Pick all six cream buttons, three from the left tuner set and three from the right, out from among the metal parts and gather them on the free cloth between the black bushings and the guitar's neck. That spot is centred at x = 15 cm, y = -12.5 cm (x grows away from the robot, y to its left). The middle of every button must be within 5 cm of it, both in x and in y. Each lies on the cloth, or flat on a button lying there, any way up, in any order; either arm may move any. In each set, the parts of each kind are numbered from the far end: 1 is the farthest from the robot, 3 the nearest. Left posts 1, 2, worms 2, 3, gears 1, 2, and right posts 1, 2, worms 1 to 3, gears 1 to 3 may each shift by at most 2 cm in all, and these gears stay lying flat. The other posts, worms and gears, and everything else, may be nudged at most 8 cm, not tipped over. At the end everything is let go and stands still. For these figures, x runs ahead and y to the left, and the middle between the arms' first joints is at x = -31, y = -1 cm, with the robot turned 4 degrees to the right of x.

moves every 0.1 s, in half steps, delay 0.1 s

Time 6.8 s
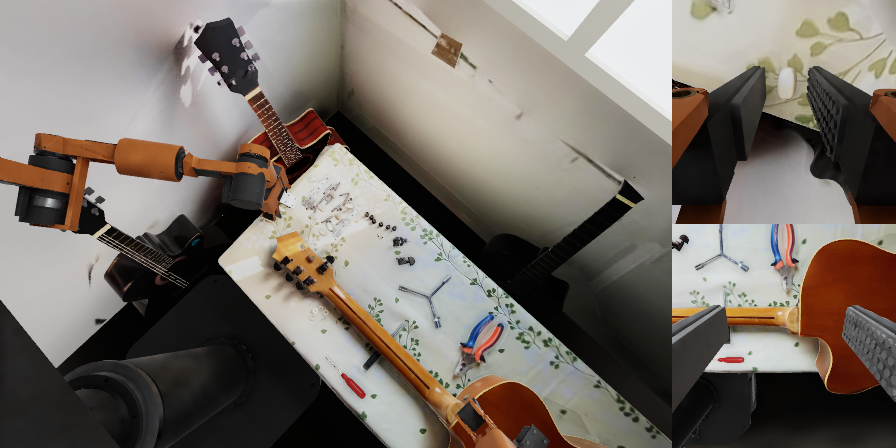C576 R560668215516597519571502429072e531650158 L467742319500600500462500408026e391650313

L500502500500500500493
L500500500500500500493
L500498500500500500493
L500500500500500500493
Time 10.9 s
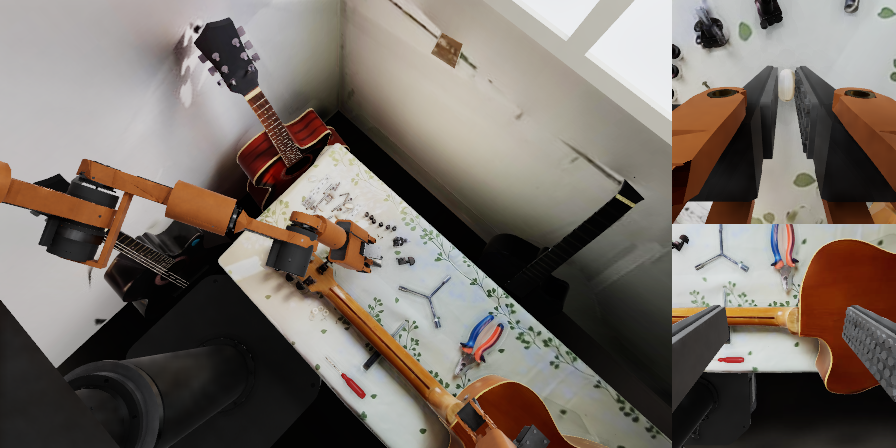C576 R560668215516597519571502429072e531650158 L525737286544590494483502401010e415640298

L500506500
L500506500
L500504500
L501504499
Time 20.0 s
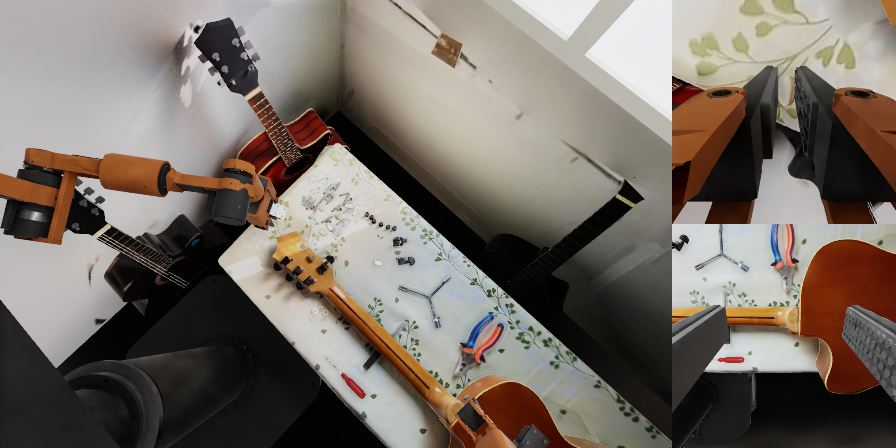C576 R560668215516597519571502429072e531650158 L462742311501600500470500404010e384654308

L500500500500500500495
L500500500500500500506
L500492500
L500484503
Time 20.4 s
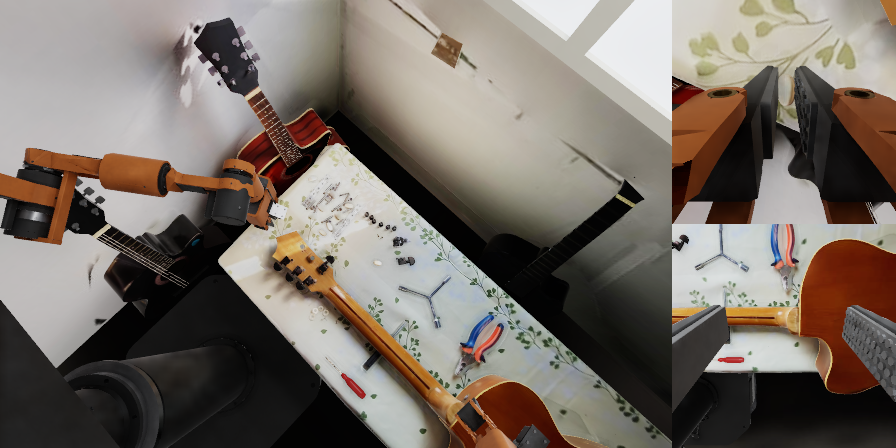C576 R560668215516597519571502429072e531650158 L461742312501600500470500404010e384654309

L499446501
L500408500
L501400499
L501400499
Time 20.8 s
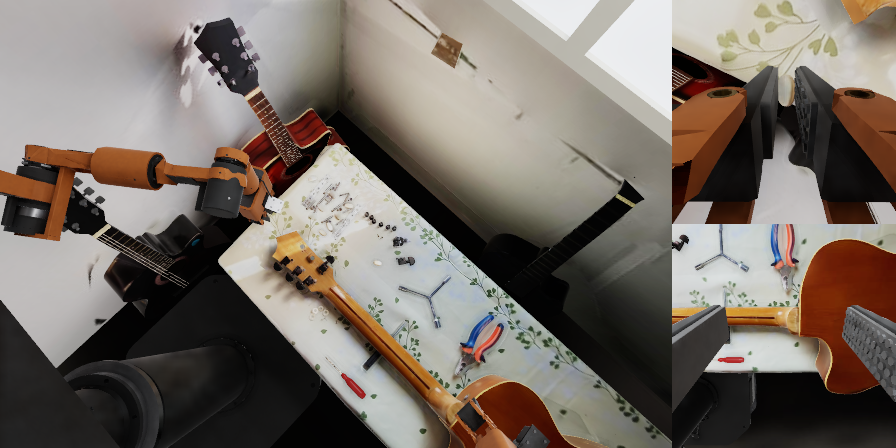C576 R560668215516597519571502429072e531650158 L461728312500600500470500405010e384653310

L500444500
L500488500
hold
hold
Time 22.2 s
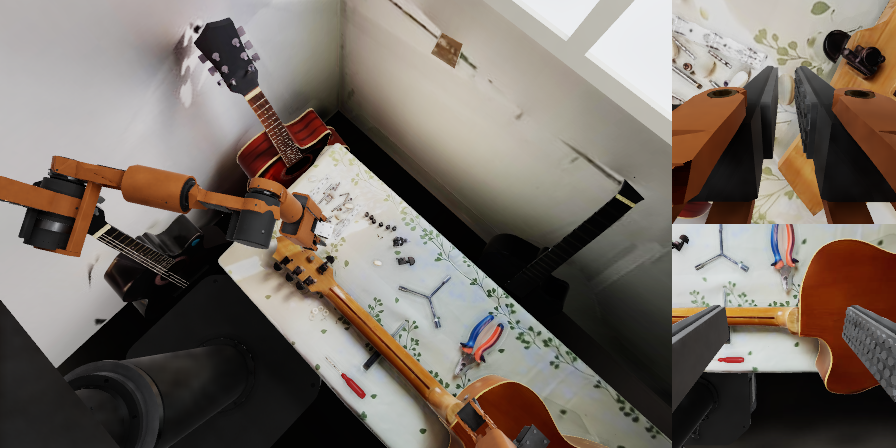C576 R560668215516597519571502429072e531650158 L497730295525597496473503404010e399650303

L601510437495502477500e541482471
L583504444495502480500e534484475
L561500457496504484500e526488480
L534500475497502491500e514492489
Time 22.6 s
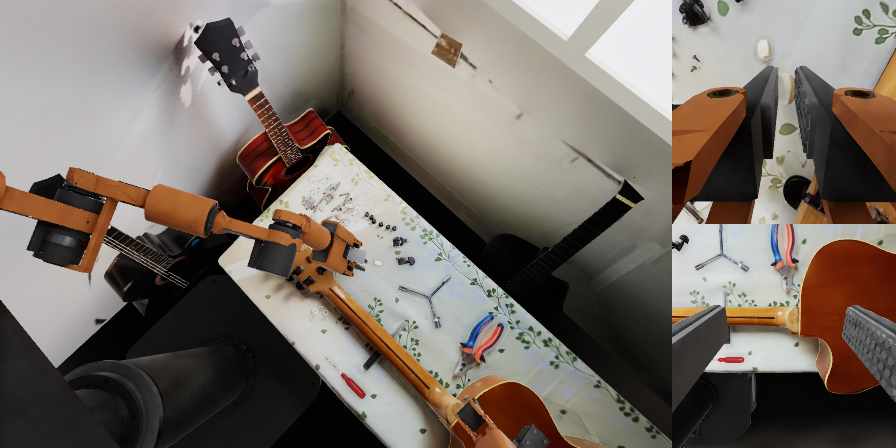C576 R560668215516597519571502429072e531650158 L517732282541591492472504404010e407646297

L513498490e507496496
hold
hold
hold
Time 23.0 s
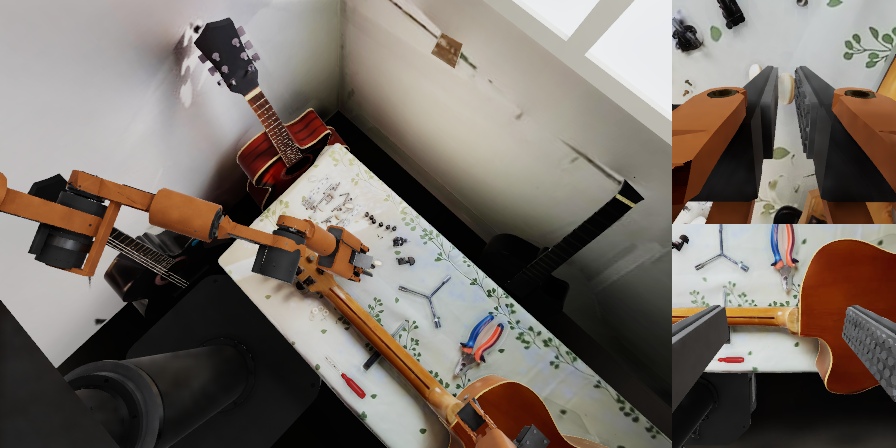C576 R560668215516597519571502429072e531650158 L520732280543590491471504404010e408645296

hold
L500512500
L500524500
L500528500
L500526500
L500522500
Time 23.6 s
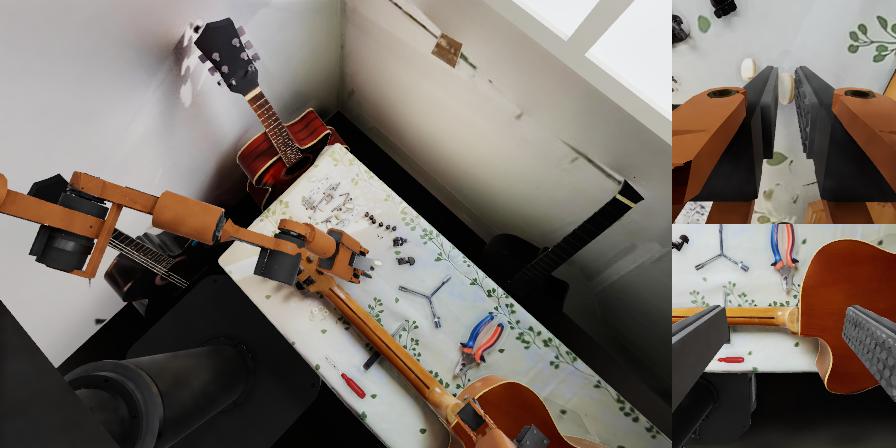C576 R560668215516597519571502429072e531650158 L520737280543590491471504404010e409645295

L503516500
L500508500
L500502500
L500502500501500499514
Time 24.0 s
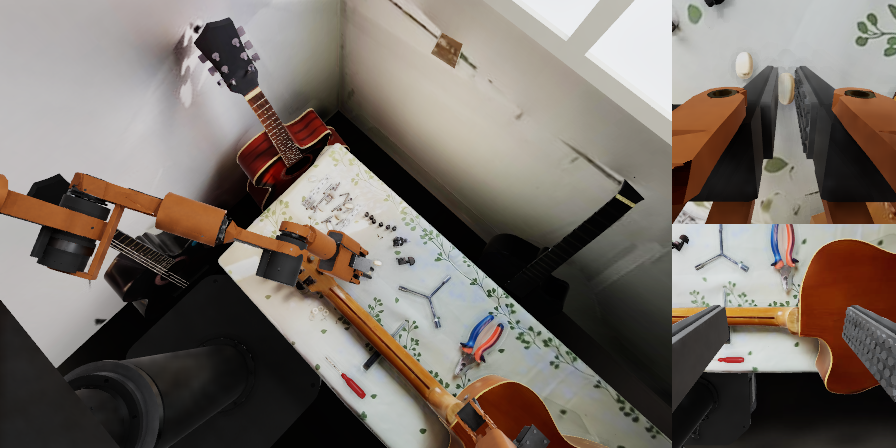C576 R560668215516597519571502429072e531650158 L520740280543590491471504404010e410644294

L500500500501500499510
L500500500500500500506
hold
hold
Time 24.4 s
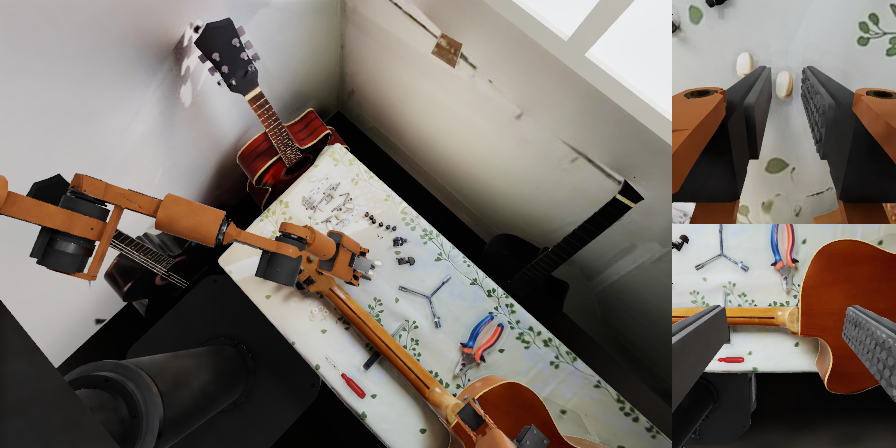C576 R560668215516597519571502429072e531650158 L520740280543590491471505404019e410645294

hold
L500492500
L500482500
L500458500500500500505
L500436500500500500505
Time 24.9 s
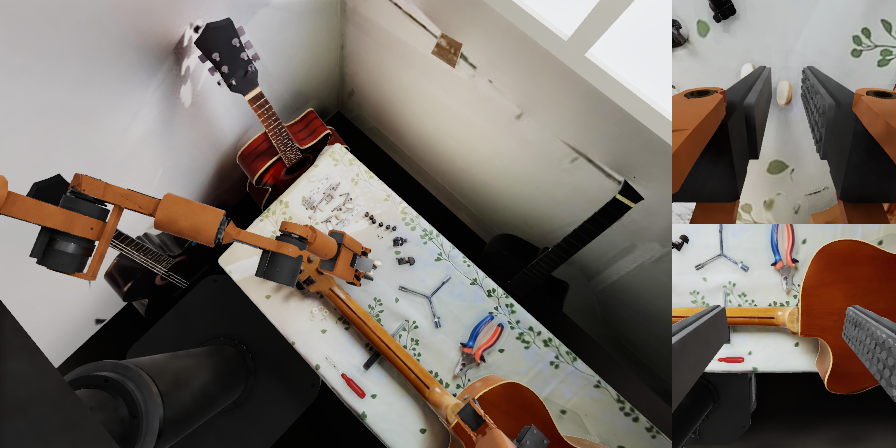C576 R560668215516597519571502429072e531650158 L521736280544590491471505404019e409645294

L499462501
L499494501
hold
hold
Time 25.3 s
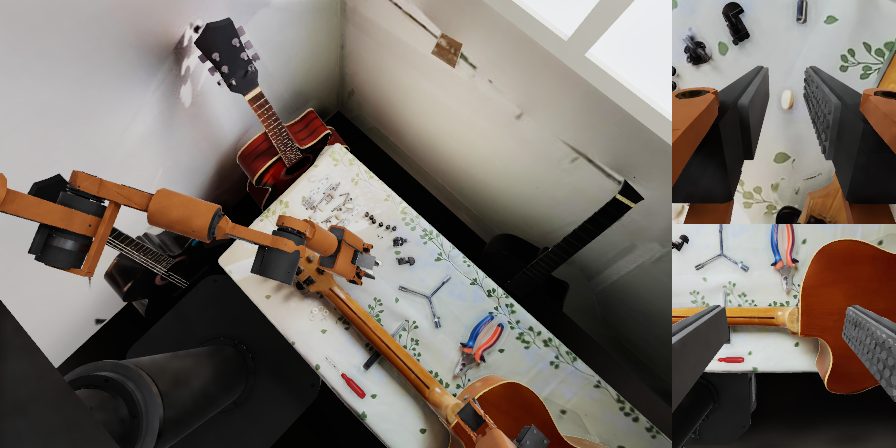C576 R560668215516597519571502429072e531650158 L521729280544589491471505404022e408646296

hold
L480512534500492506500e493502515
L432538622497474517500e470506558
L382550714497456525500e442506598
L355538754498446527500e427500619
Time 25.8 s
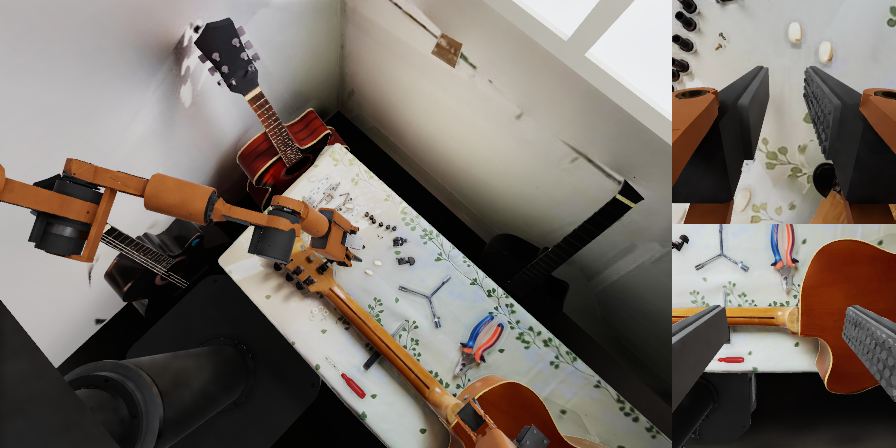C576 R560668215516597519571502429072e531650158 L507737304534594497489500401022e402646306

L363516732500450523500e428492610
L406500653501468513500e451490573
L463498562501488504500e476496529
L494500508
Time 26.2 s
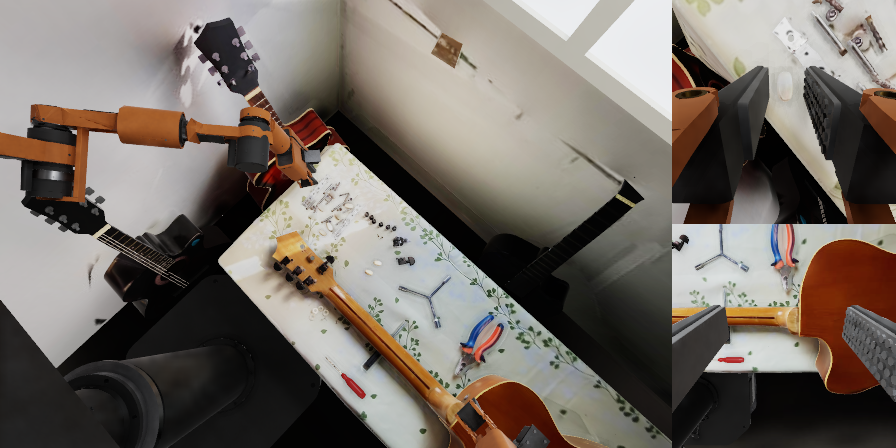C576 R560668215516597519571502429072e531650158 L486738339524597505515501401022e392645323

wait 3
L500500500
L503502500
L501504499
L501504499
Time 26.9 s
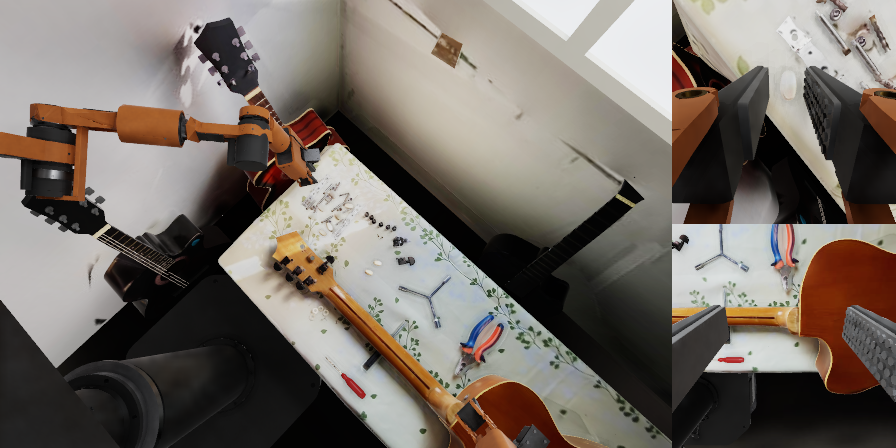C576 R560668215516597519571502429072e531650158 L486738339524597504515501401022e391645323

L504504499
L503504500
L500504500
L500504500
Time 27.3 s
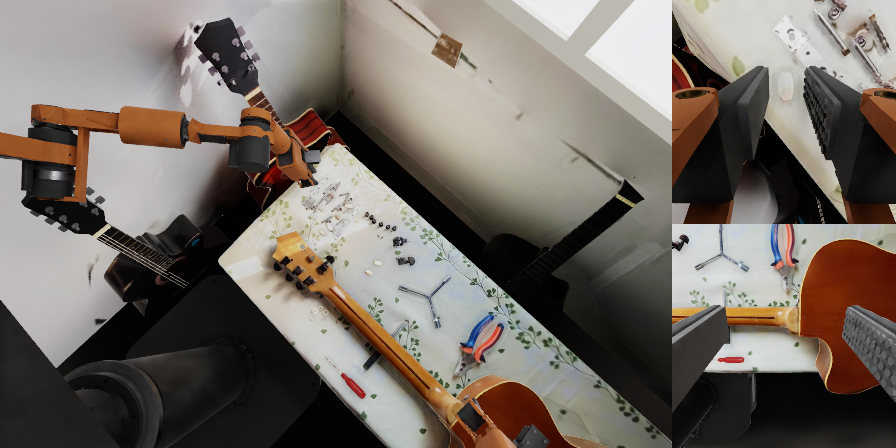C576 R560668215516597519571502429072e531650158 L487739338524597504515500401022e392645323

L500504500
L500504500
L501504501
L501504501
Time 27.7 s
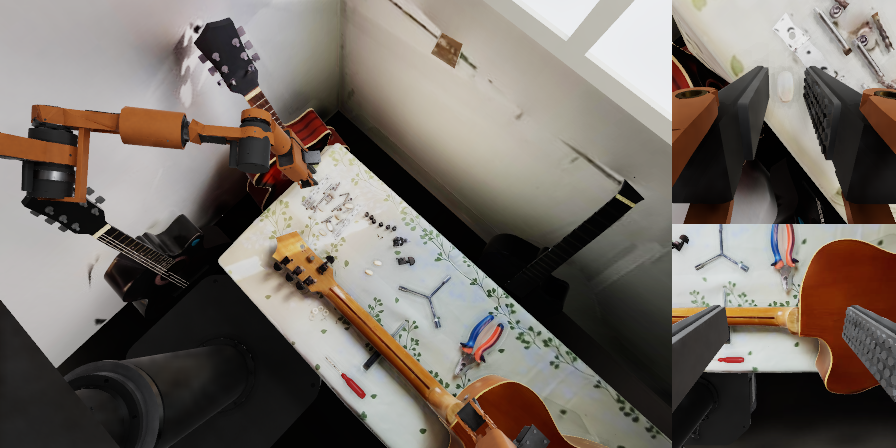C576 R560668215516597519571502429072e531650158 L487740338524597504516500401022e392645323

L500504500
hold
L501502499
L500504500
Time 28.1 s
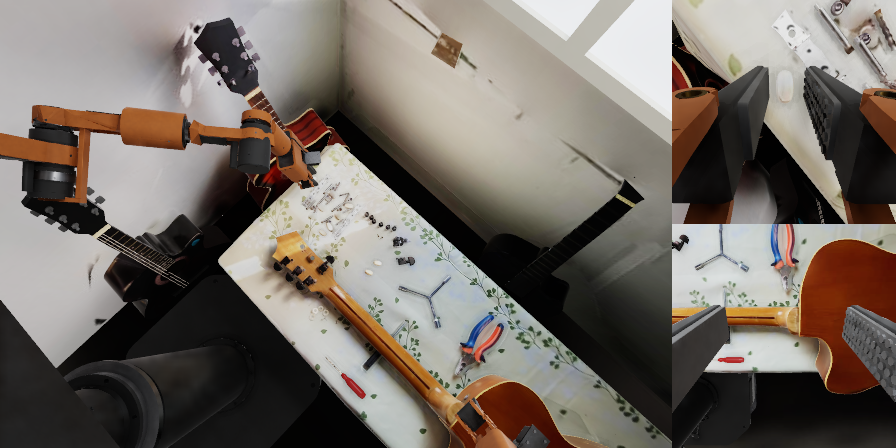C576 R560668215516597519571502429072e531650158 L487741338524597504516500401022e392645322

L500504500
L500500500
L500500500
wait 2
L500500500500500500495
L500500500500500500495
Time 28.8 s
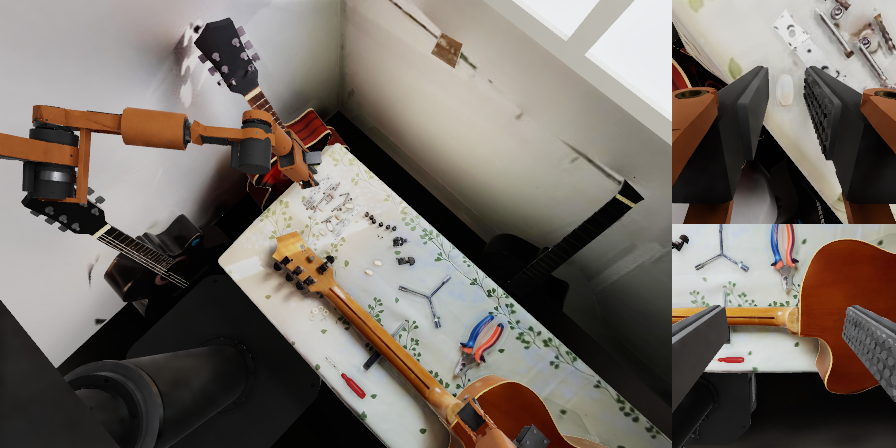C576 R560668215516597519571502429072e531650158 L487741338524597504516500401022e393645322

L500500500500500500493
L500500500500500500493
L500500500500500500493
L500500500500500500495
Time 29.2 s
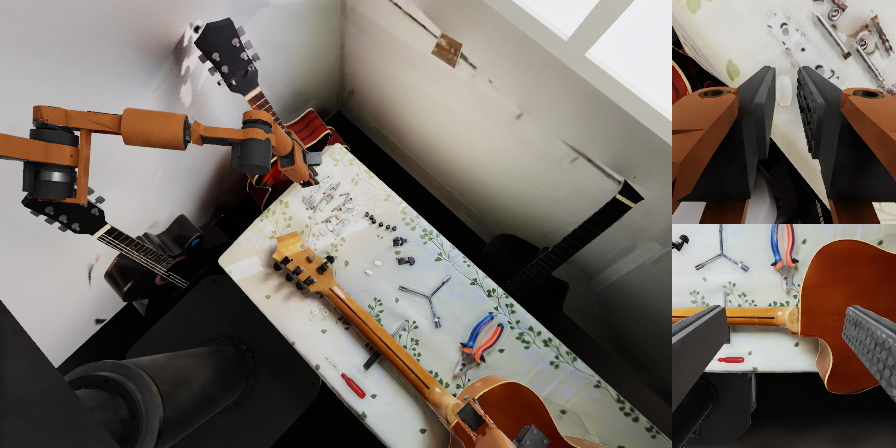C576 R560668215516597519571502429072e531650158 L488741338524597504515500401012e393645322

L499500501500500500495
L500500500500500500495
L500500500500500500495
L501492499500500500506
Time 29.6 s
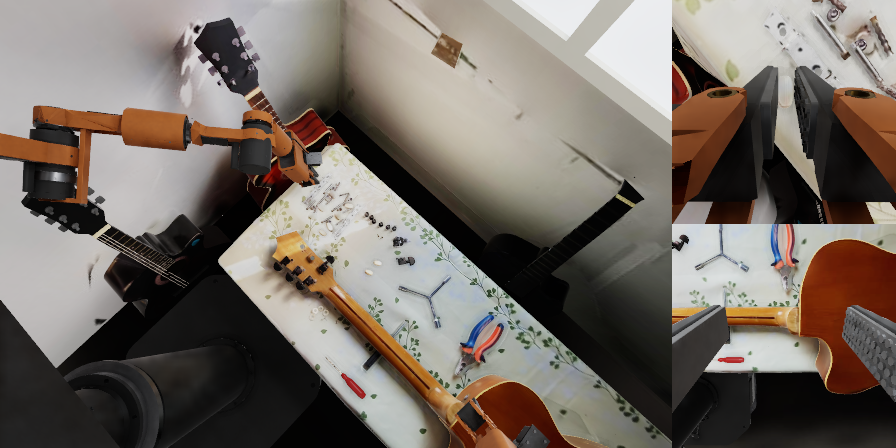C576 R560668215516597519571502429072e531650158 L488741338524597504515500401010e393645322

L500482500
L499466501
L500452500
L500472500
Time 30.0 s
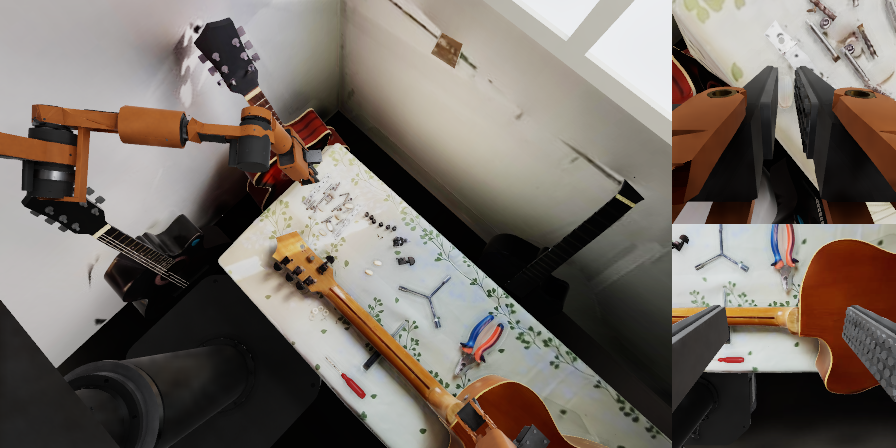C576 R560668215516597519571502429072e531650158 L488736337524597504515500401010e392645323

L500494500
hold
hold
L521508476500502497500e513500487
L577520416499510490500e549498455
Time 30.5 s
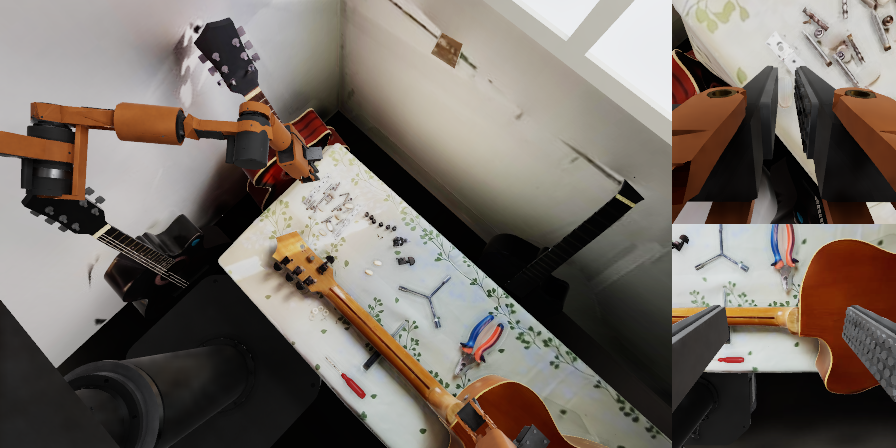C576 R560668215516597519571502429072e531650158 L488734337524597504515501401010e393645322

L632522349497520483500e586490422
L655508312499526479500e600480405
L639494322502526479500e590474409
L593484378502518484500e557478438
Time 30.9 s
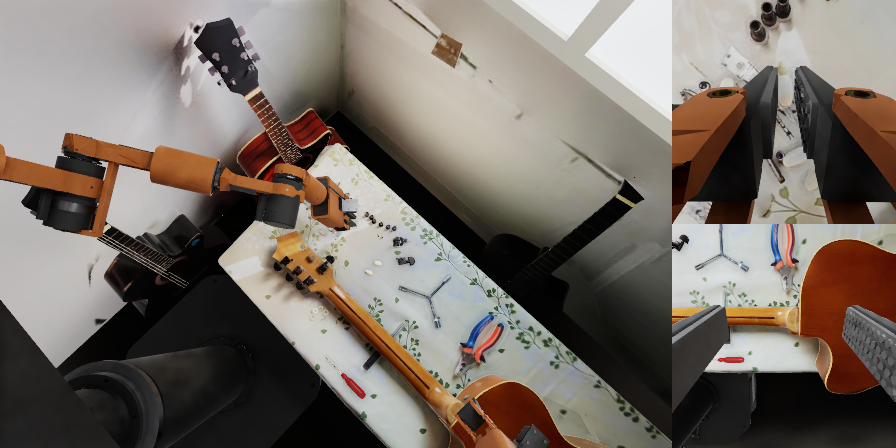C576 R560668215516597519571502429072e531650158 L514738306536593499500499400010e407642309

L536490451500506494500e523490475
L507498493
hold
hold
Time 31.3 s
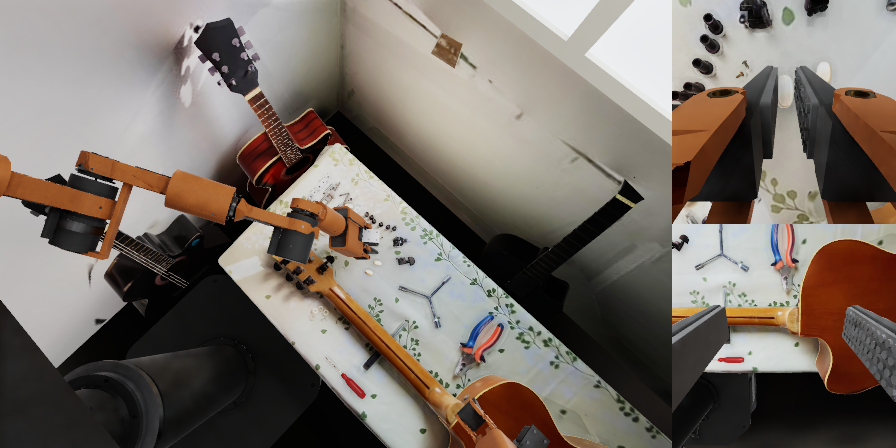C576 R560668215516597519571502429072e531650158 L523736294541591497494500400010e414640301

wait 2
L500508500
L500518500
L500520500
L500512500
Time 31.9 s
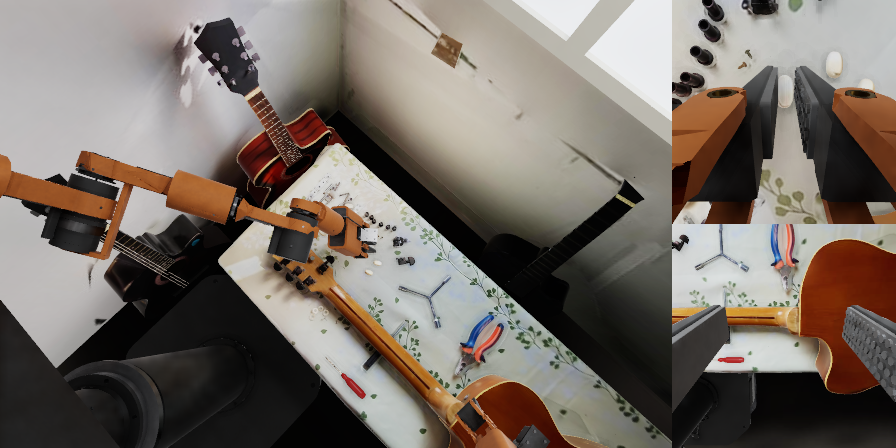C576 R560668215516597519571502429072e531650158 L522739295540592498495500400010e415640301

L500504500
L500504500
L500502500500500500514
L501500499500500500510
